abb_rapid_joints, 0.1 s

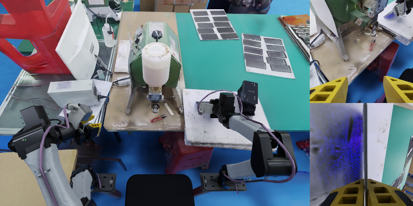R joints 1 84 39 4 0 -90, 388 -303 93, 75 1 -66, 66 1 75, 2. L joints 31 48 68 -88 57 64, 169 250 306, 61 -62 -50, -71 -71 1, 43. Camera -115 40 868, 55 -3 -84, -1 -100 2
T_ROB_R: MoveAbsJ [1.3,84.2,38.9,3.9,0.4,-90.0], vmax, fine, tool0;
T_ROB_R: g_MoveTo 1.6;
T_ROB_L: MoveAbsJ [30.9,47.9,68.4,-88.4,57.3,63.6], vmax, fine, tool0;
T_ROB_L: g_MoveTo 42.8;

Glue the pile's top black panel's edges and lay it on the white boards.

T_ROB_R: MoveAbsJ [1.3,84.2,38.9,3.9,0.4,-89.9], vmax, fine, tool0;
T_ROB_R: g_MoveTo 0.0;
T_ROB_L: g_MoveTo 42.0;
